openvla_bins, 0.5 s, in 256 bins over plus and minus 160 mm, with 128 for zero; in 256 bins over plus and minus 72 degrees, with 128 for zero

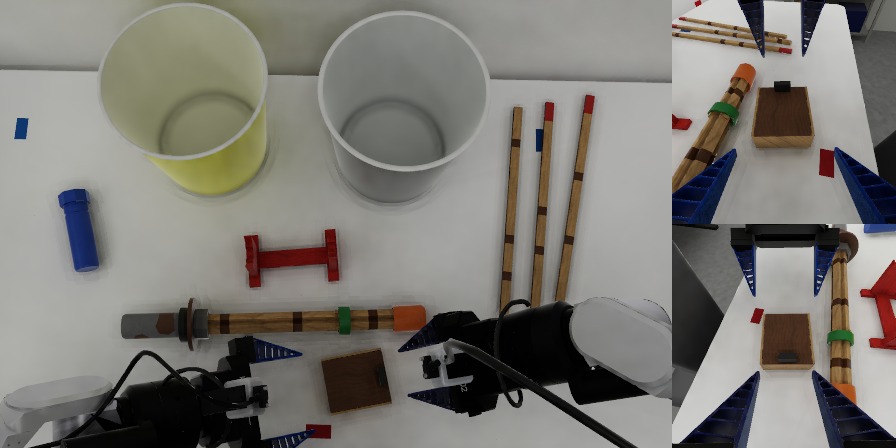R 96 192 931, -76 30 58, -19 -95 23, 56. L -45 224 952, 87 -4 49, 18 95 -24, 99. Camera 1034, 0 -24 -97

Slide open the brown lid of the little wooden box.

114 132 139 128 128 128 137 147 126 139 128 128 128 243
